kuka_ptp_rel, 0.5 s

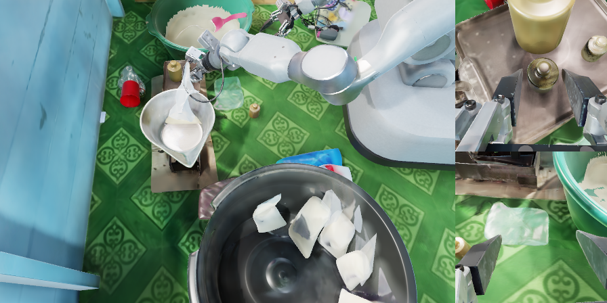R joints -41 25 -52 119 61 2 42, 381 -164 227, 73 24 -64, 31 -95 0, 72. L joints 10 -70 55 -62 -81 23 -24, 663 9 168, 60 -24 -77, -38 -93 0, 37. Camera 483 774 1015, 2 -47 -88, -100 -5 1

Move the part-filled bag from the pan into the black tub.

R: GRIP(72.3)
L: PTP_REL {A1 0.06, A2 2.22, A3 -0.41, A4 -4.38, A5 -0.88, A6 0.68, A7 -2.24}
L: GRIP(41.7)
